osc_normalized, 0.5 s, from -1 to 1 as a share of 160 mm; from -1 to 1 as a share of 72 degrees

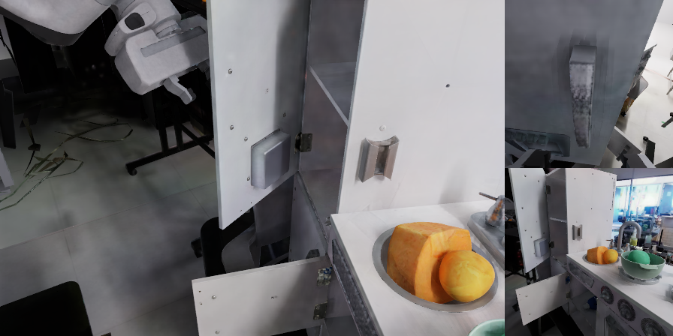R 586 332 248, 35 -61 -71, -87 -49 -1, 48. Camera 369 -302 540, 37 74 -56, 90 -44 0

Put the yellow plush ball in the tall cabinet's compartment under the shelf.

[-0.423, -0.407, 0.065, -0.004, 0.000, 0.348, -0.27]
